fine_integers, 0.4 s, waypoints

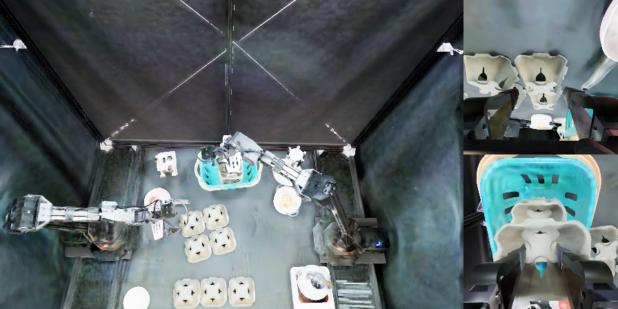R 266 -7 187, 6 10 -99, -99 -13 -8, 40. L 47 201 81, 11 -64 -76, 97 24 -6, 60. Camera -223 -3 1254, 44 -1 -90, 2 -100 2
26551,-728,18736,-22796,19927,235,3952,4693,20098,8142,15536,20184,-6345,5999

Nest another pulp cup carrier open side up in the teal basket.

27673,-1133,16477,-23921,20742,-144,6044,4901,19776,8368,15439,20226,-6346,6077
